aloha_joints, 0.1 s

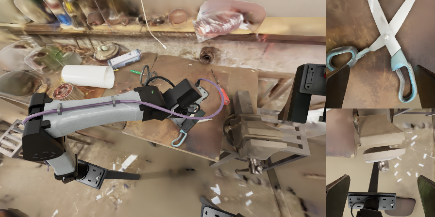R joints -11 85 109 -86 -6 -11, 277 -352 301, 48 2 -88, 2 -100 -1, 87. L joints -53 120 100 -38 -11 -12, 320 -75 89, 47 -29 -84, -60 -80 -6, 82. Camera 89 -127 590, 44 25 -86, 28 -95 -14
[-0.932, 2.094, 1.737, -0.663, -0.200, -0.213, 0.94, -0.200, 1.487, 1.905, -1.503, -0.110, -0.185, 1.00]

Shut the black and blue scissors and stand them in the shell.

[-0.922, 2.198, 1.891, -0.858, -0.112, -0.169, 0.94, -0.200, 1.487, 1.905, -1.503, -0.110, -0.185, 1.00]
